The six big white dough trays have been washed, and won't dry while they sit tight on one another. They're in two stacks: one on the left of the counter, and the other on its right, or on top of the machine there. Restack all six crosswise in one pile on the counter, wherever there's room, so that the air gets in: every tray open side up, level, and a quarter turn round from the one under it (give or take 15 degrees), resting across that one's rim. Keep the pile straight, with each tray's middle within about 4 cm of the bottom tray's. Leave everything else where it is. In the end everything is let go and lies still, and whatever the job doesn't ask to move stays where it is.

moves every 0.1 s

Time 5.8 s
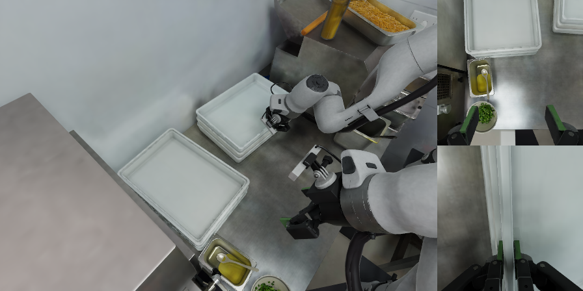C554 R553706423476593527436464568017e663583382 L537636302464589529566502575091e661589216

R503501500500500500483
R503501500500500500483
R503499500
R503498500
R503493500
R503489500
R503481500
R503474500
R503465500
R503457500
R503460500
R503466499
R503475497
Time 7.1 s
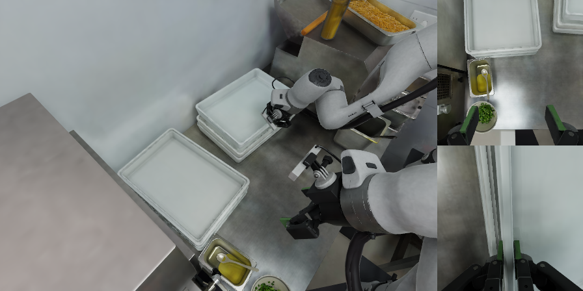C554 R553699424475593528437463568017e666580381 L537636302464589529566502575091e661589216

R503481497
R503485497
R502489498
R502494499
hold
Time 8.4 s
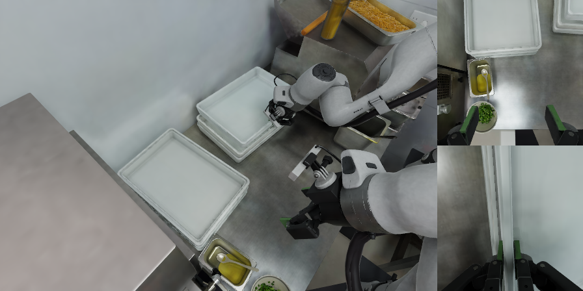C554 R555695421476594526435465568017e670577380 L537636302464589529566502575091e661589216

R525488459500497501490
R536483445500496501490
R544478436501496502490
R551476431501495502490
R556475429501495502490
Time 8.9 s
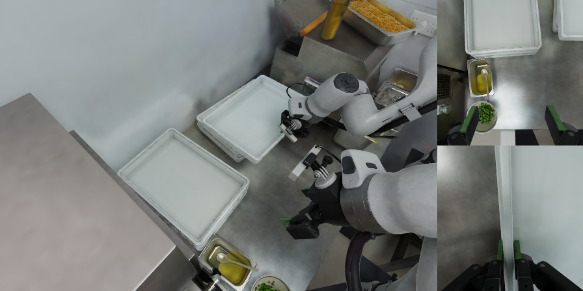C554 R566691400475594523431466564017e681570375 L537636302464589529566502575091e661589216

R559476430501495502490
R561477432501495502490
R563478434502495502490
R564479435502495502490
R564481436502495502490
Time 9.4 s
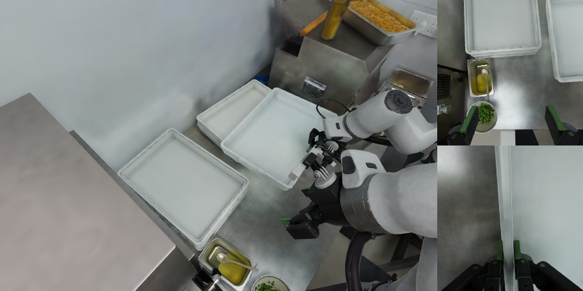C554 R585685372473594520425466557017e701564369 L537636302464589529566502575091e661589216

R564483437502496502490
R562491438502497502490
R560497437501498502490
R555512438501501502490
R550523439501503502490
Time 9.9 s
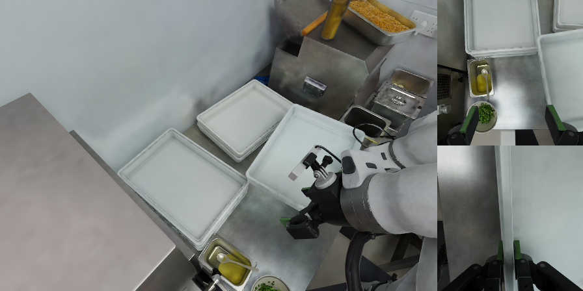C554 R607687347472594520422466552017e716562365 L537636302464589529566502575091e661589216

R540540446500506502490
R530553451500508502490
R517565459500509502490
R507575463499509501490
R499575471497508500490
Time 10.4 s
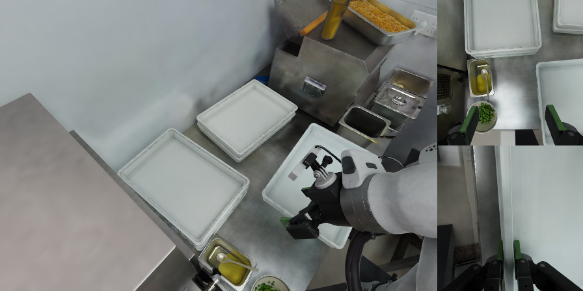C554 R620706332472592526427462557017e706563361 L537636302464589529566502575091e661589216

R493571476496507500490
R489559481496505500490
R487548485497504500490
R487534489497503501490
R488524492498502501490
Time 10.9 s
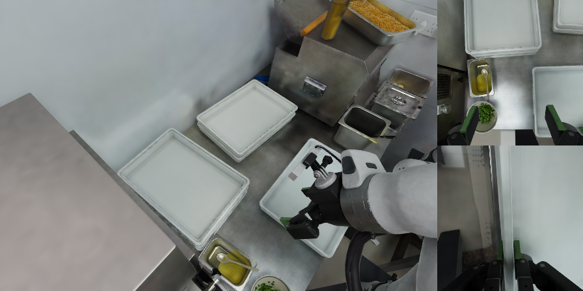C554 R620724328475594525429465561017e683570360 L537636302464589529566502575091e661589216

R490514494
R491507495
R492504496
R494503496
R495503497
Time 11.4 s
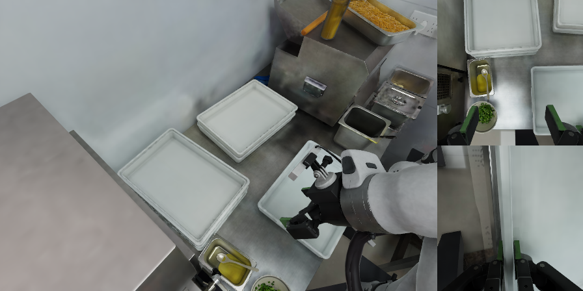C554 R619726327475594524429465561016e679572360 L537636302464589529566502575091e661589216

R495502497
R495502497
R497502497
R498501498
hold
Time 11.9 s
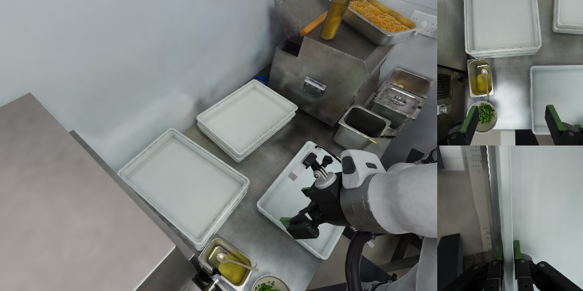C554 R617727327474593524430464562016e678572360 L537636302464589529566502575091e661589216

hold
hold
R500500500500500500529
R500500500500500500529
R501500500500500500528
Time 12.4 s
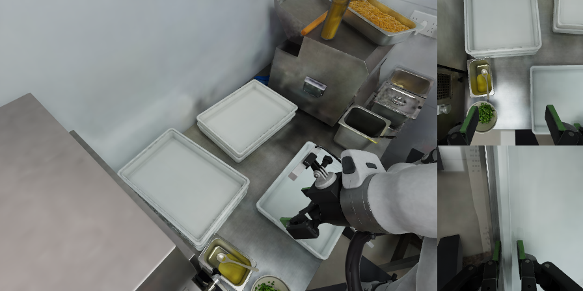C554 R616727326473593524430464562031e678572360 L537636302464589529566502575091e661589216

R503502502500500500519
R507491501500500499509
R509480500
R509461501500504498500
R510445503500507498500
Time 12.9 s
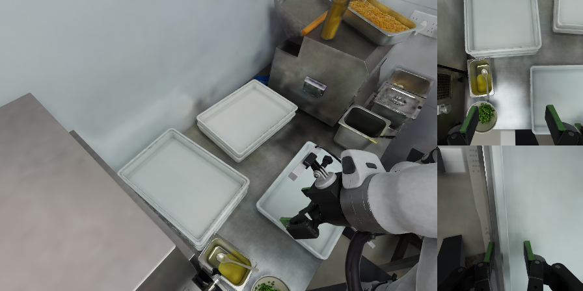C554 R616722325474594523432465564045e682570360 L537636302464589529566502575091e661589216

R502442517499517498500
R495445532499526498500
R486456546498535497500
R479466553496541495500
R473474554494545495500
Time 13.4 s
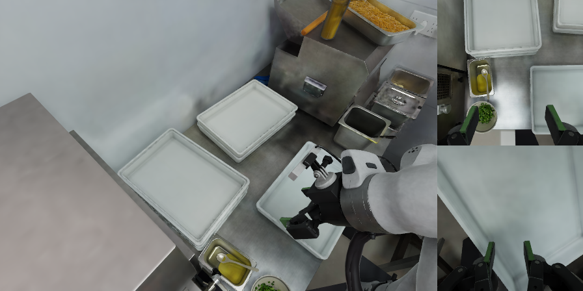C554 R610704336485595528462469587045e697565361 L537636302464589529566502575091e661589216

R469479552493547495500
R467483550492549496500
R467486546491550496500
R466490544490551497500
R465492542490551498500
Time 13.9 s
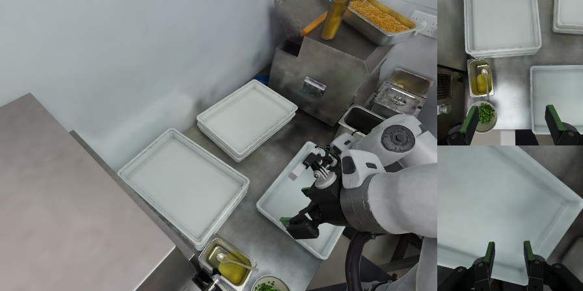C554 R597694356500597523521478595045e694565366 L537636302464589529566502575091e661589216

R463493542490551499500
R463493542490551499500
R462493542490551500500
R461493542490551501500
R461494541491551502500
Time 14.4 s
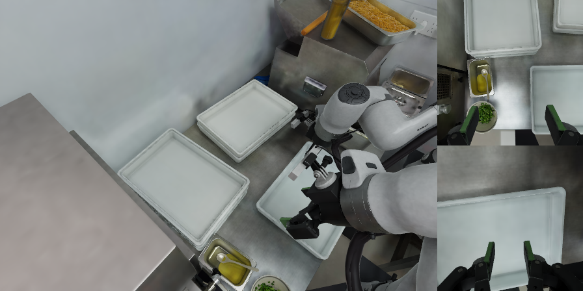C554 R583688375505599511575489565045e686568371 L537636302464589529566502575091e661589216

R461494541492551503500
R460494541492550503500
R460493542493550504500
R459493542494551504500
R459493543494551504500
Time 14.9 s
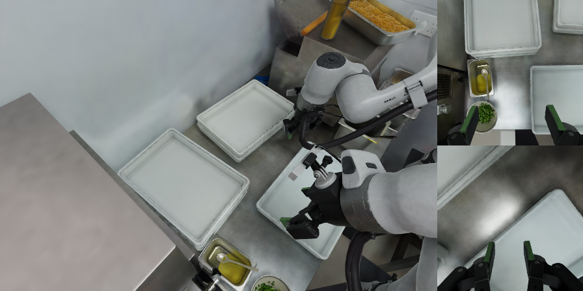C554 R569682394500600505600500507045e680571377 L537636302464589529566502575091e661589216

R459494543495551505500
R458494544496551505500
R459495543497549505500
R459496542498548504500
R464498535498542503500
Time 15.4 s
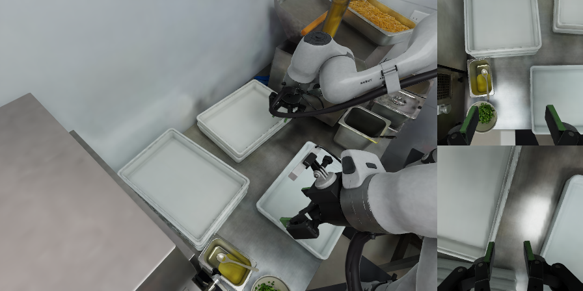C554 R556676412492599507584510447045e673575380 L537636302464589529566502575091e661589216

R468500530498536502500
R478504517498523500500
R486507508498513499500
R493509502497506498500
R497510500497503498500
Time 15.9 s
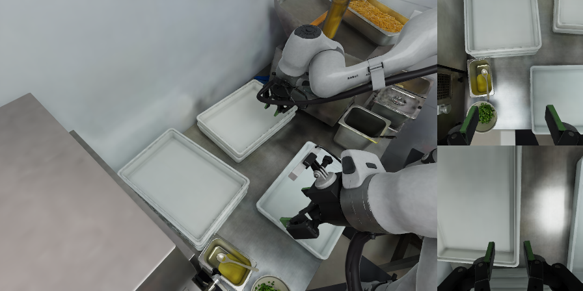C554 R549674418491599510569513429045e668579382 L537636302464589529566502575091e661589216

R499510500497502497500
R500509500497501497500
R499508499498501498500
R498506499
R499503499
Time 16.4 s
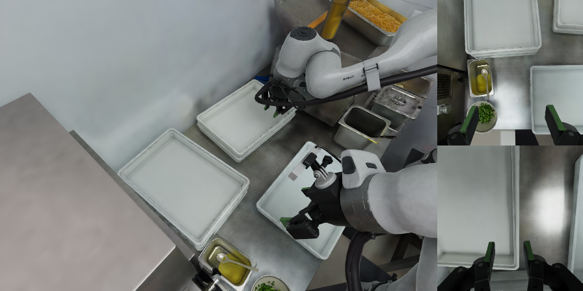C554 R549677418493599508568511427045e666581382 L537636302464589529566502575091e661589216

hold
hold
R501498499
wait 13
R502500500
R502501500
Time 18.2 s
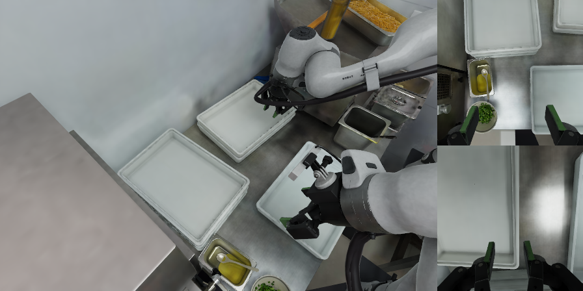C554 R549676418493599508568510427045e666581382 L537636302464589529566502575091e661589216

R502501500
hold
hold
hold
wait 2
R503513504503500504500
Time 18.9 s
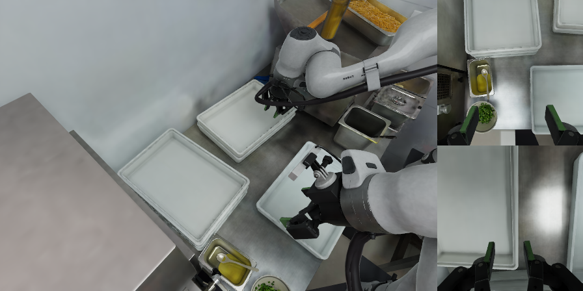C554 R549677418493599508568510427045e666581382 L537636302464589529566502575091e661589216

R507526507507500507500
R512546511512500512500
R518561513516501514500
R518571509514501513500
R517575504511501511500
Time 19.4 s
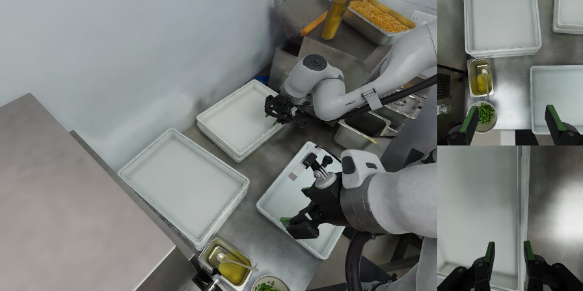C554 R554695423481596522566529430045e666580381 L537636302464589529566502575091e661589216

R507567502507501508500
R496560504504501505500
R488545504502500504500
R484533504502500503500
R484521504502500503500
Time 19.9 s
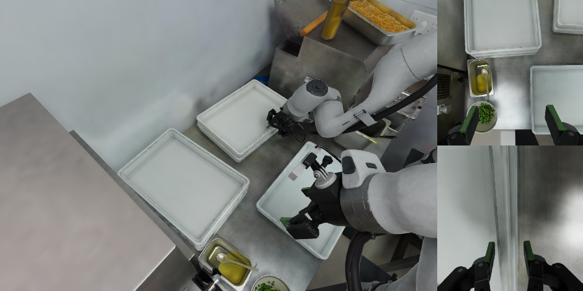C554 R558714423478594525565533431045e661585380 L537636302464589529566502575091e661589216

R483514503502500503500
R484508502502500503500
R484506501
R485505501
R485506501
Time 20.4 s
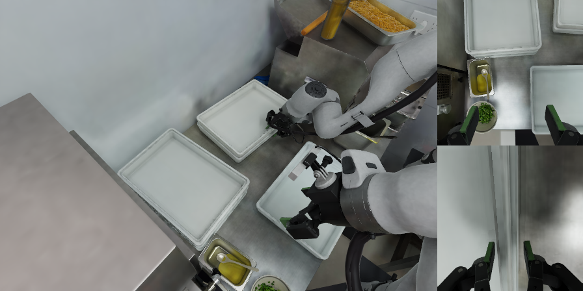C554 R557715424477594525564533431045e659586380 L537636302464589529566502575091e661589216

R486506501502500502460
R486505500502500502460
R488505500501500502460
R491504500501501501469
R494503500500501500479
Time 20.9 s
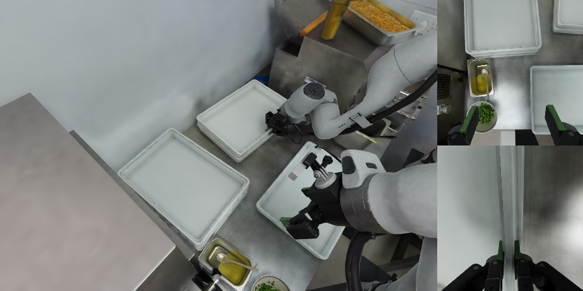C554 R554715424476594526564535432016e658587380 L537636302464589529566502575091e661589216

R496504499500500500484
R496504499500500500484
R496504499500500500484
R496503499
R496501499
R496497499
R496492499
R496485499
R496477499
R497469499
R497461499
R498463499
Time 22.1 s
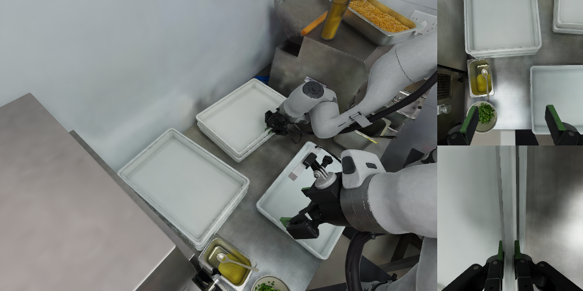C554 R553713425477594527564535431016e659587380 L537636302464589529566502575091e661589216

R499467498
R500473498
R501478498
R501482498
R502487499
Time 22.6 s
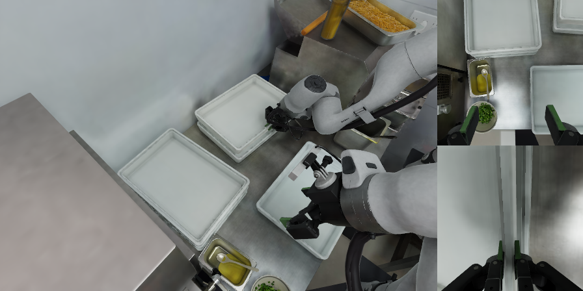C554 R553706424476593527563536432016e661584380 L537636302464589529566502575091e661589216

R503494499
R504500500
R504503500
R502503500
hold
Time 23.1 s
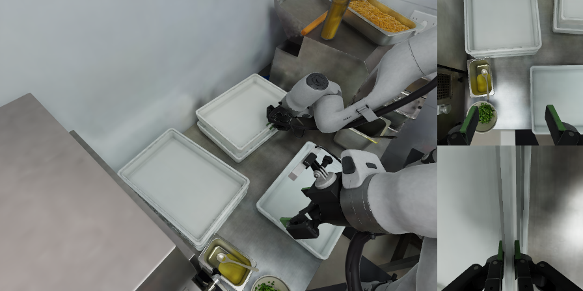C554 R554706424477594526564535432016e663583380 L537636302464589529566502575091e661589216

R498500499
R497499500
R497499500
R497499500
R497499501
R503495495500498501490
R508490489500496501490
R519482478500492501490
R529475469500488500490
R542467459500483500490
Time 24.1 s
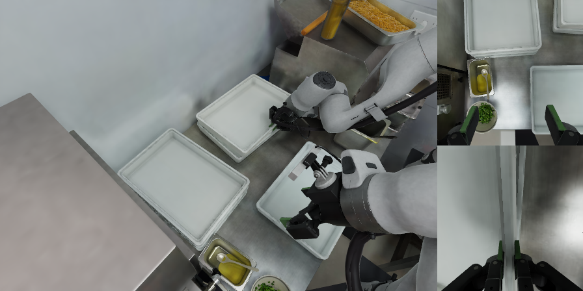C554 R557701419474594523569535437016e669579379 L537636302464589529566502575091e661589216

R552461453501479500490
R563458450501474500490
R571458450501471501490
R575463455500469501490
R577469460500467501490
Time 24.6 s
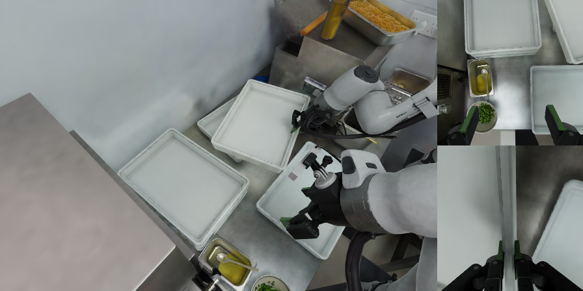C554 R576688401469594513587534463016e691567375 L537636302464589529566502575091e661589216

R573478466500467501490
R568485470501466502490
R560493472500466503490
R554498474500466503490
R546503475500466503490
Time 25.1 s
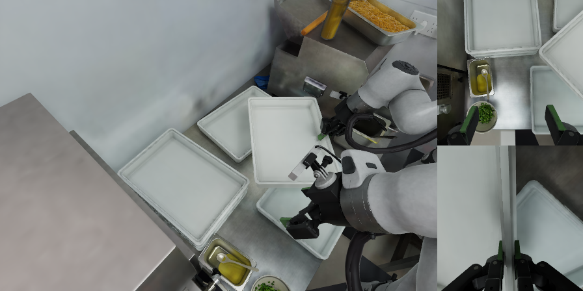C554 R599686391467594499594533504016e714562373 L537636302464589529566502575091e661589216

R540507476499466503490
R534511475499466503490
R529513474498466502490
R524517473498466502490
R519519471498466502490
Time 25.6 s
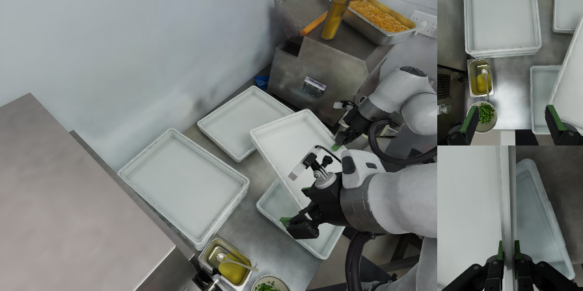C554 R612693382470594485583534544016e722563379 L537636302464589529566502575091e661589216

R514523471498468502490
R510527472498470501490
R504535478499476501490
R499543486500483500490
R495543496502490500490
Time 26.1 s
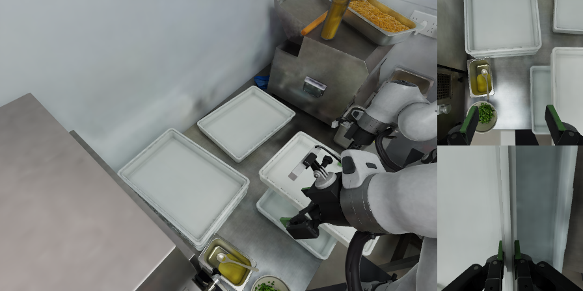C554 R619705371475592471564538567016e714563384 L537636302464589529566502575091e661589216

R491538504504495500490
R485527510505498500490
R482517511505499501490
R481508511504500501490
R484503509
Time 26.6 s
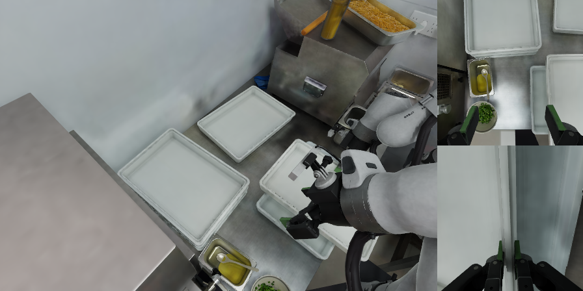C554 R619714370476593472561537570016e700564376 L537636302464589529566502575091e661589216

R488502509
R491502508
R491502508
R491502508
R492502507
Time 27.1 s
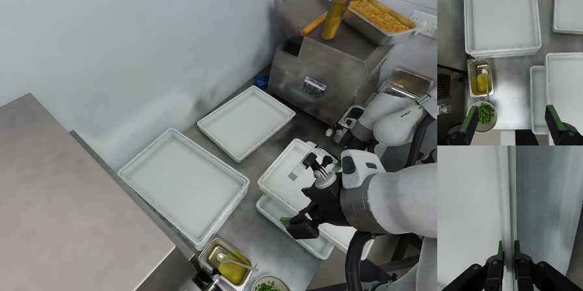C554 R617714371476593472561537570016e699564375 L537636302464589529566502575091e661589216

R495502506
R498502504
R501502502
R502502501
R503502500
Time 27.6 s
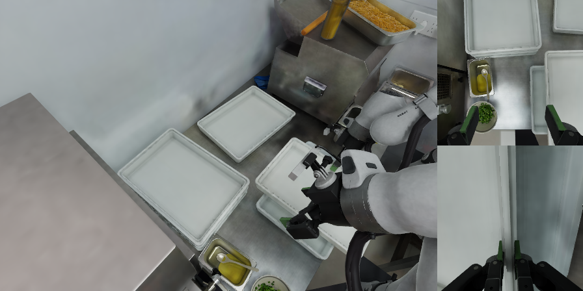C554 R615714373476593473562536570016e697564372 L537636302464589529566502575091e661589216

R503502500
R504502500
R504502500
R504503500501500499529
R504503500501500499529
R504503500501500499528
R503502499500500500519
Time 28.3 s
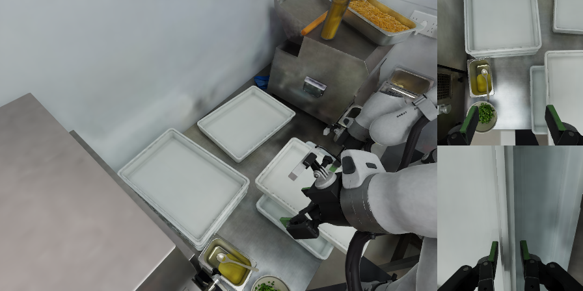C554 R615714373476594474562535570040e697564372 L537636302464589529566502575091e661589216

R504490500500500500509
R505479501
R505460506500499500500
R504443507498499502500
R493436514498492503500e573497540
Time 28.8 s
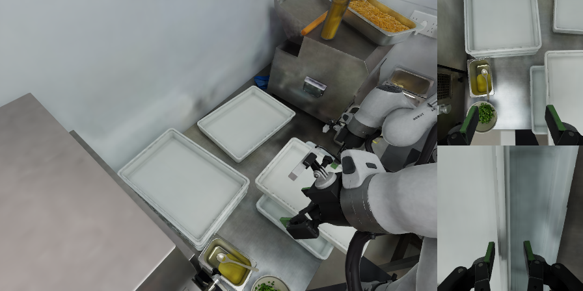C554 R616709376483596476560529574045e703564378 L537636302464589529566502575091e661589216

R484436521499485503500
R467447534504475500500
R454460544508466498500
R442474552513459496500
R436485560517455495500
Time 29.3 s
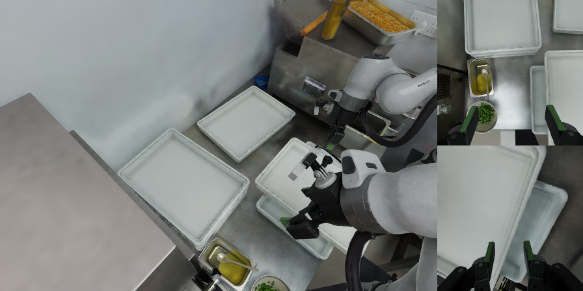C554 R604691389489596474530528591045e707564381 L537636302464589529566502575091e661589216

R431494563520453496500
R428498563521452496500
R426500562521452498500
R427500563520452499500
R429500562517454501500
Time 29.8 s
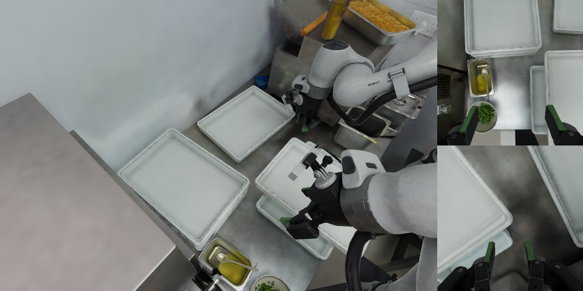C554 R580688410498600495472504596045e679571368 L537636302464589529566502575091e661589216

R432498560515455503500e444534504
R441498552511462504500e457529512
R449496546509467504500
R465495533507479503500
R477495520505488503500
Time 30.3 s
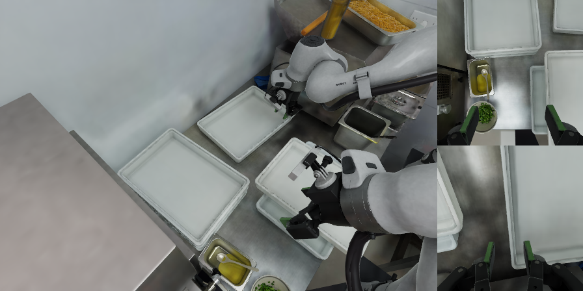C554 R563688426495600506435492575045e665580369 L537636302464589529566502575091e661589216

R486496510503495502500
R491496505502497502500
R493495505
R494495506
R496496506
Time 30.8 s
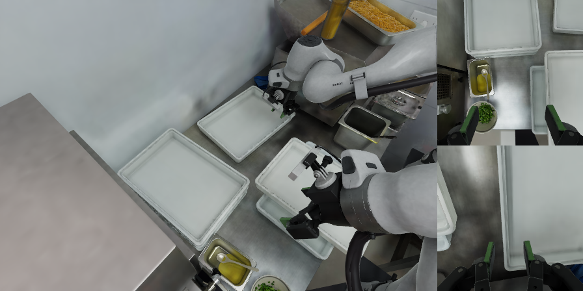C554 R560688427494600507432490573045e663581370 L537636302464589529566502575091e661589216

R498497505
R500498502
hold
R501498498
R501498498
